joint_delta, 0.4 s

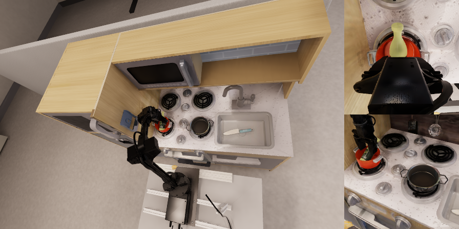R joints 27 13 17 0 55 31, 291 146 150, 4 0 -100, -7 -100 -1, 43. Camera 5 -249 940, 36 37 -86, 16 -93 -33

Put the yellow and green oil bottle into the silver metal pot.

R505528505499466507501
